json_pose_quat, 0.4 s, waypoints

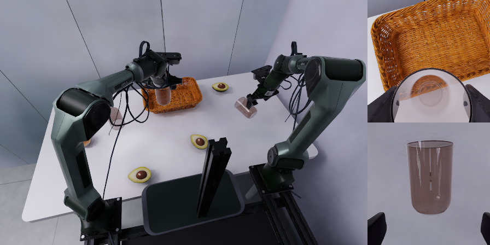R 313 -385 113, 18 6 -98, 31 -95 0, 96. L 409 25 199, 50 -12 -86, -24 -97 -1, 68. Camera -202 70 727, 60 -13 -79, -22 -98 0
{"right": {"position": [0.313, -0.385, 0.113], "rotation": [0.015, -0.983, -0.156, -0.093], "gripper": 0.096}, "left": {"position": [0.409, 0.025, 0.199], "rotation": [0.027, 0.957, -0.121, 0.264], "gripper": 0.068}}

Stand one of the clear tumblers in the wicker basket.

{"right": {"rotation": [0.014, -0.983, -0.156, -0.093], "gripper": 0.094}, "left": {"position": [0.475, 0.058, 0.234], "rotation": [0.044, 0.951, -0.143, 0.271], "gripper": 0.062}}
